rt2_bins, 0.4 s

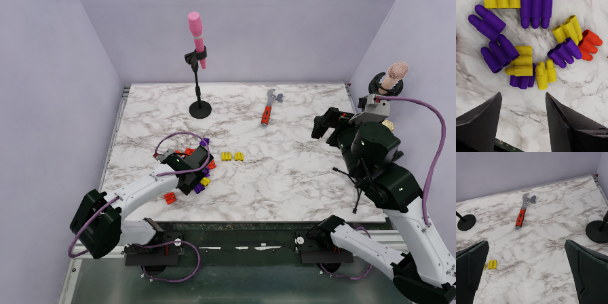R 242 -251 403, 99 -4 -15, -7 -98 -18, 87. L 206 172 82, 43 18 -89, 71 -67 21, 47. Camera -174 46 947, 51 -1 -86, -1 -100 0

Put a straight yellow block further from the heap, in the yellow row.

0 128 128 128 128 128 128 0 131 128 116 130 128 128 120
